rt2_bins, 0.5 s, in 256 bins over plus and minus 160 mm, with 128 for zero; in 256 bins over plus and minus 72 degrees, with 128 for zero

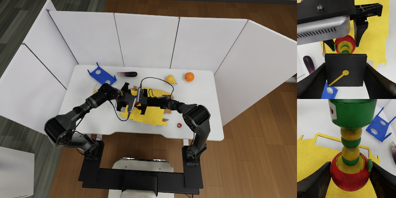R 292 63 153, 26 78 -57, 94 -7 34, 58. L 261 98 246, 31 -27 -91, -89 25 -38, 54. Camera -153 -38 1067, 46 2 -89, 5 -100 1

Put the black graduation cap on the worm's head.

0 128 128 128 128 128 128 135 128 128 128 128 128 128 132
